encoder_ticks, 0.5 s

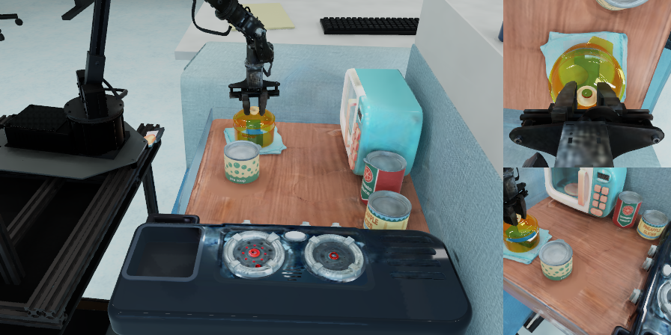R joints 32 13 26 1 47 -72, 258 163 81, 0 0 -100, -97 -23 0, 22. Camera 359 -663 520, -10 81 -58, 99 13 0
2416,2200,2347,2064,2583,1224,22

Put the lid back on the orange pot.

2414,2207,2344,2057,2584,1228,0
